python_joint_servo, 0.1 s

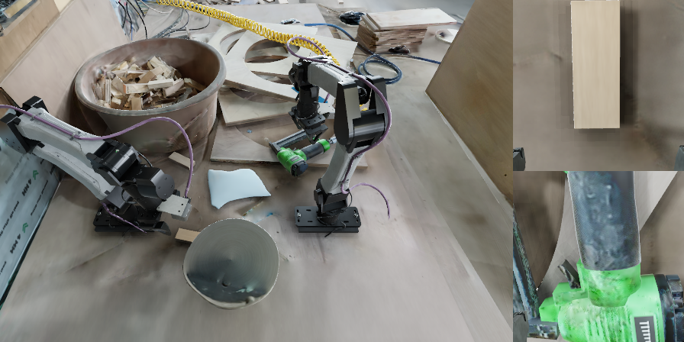R joints 16 86 70 -74 6 80, 248 -257 151, 3 -10 -99, -90 -43 2, 77. L joints -110 47 32 -56 -2 -8, -54 147 95, -8 -32 -95, -98 21 1, 67. Camera -442 -95 793, 63 1 -77, 1 -100 0
right.servo_j([0.278, 1.502, 1.223, -1.295, 0.104, 1.398])
right.gripper.move(0.077)
left.servo_j([-1.923, 0.826, 0.557, -0.973, -0.038, -0.142])
left.gripper.move(0.067)

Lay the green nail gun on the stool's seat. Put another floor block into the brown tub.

right.servo_j([0.285, 1.476, 1.183, -1.257, 0.139, 1.413])
right.gripper.move(0.078)
left.servo_j([-1.943, 0.805, 0.533, -0.920, -0.067, -0.159])
left.gripper.move(0.068)
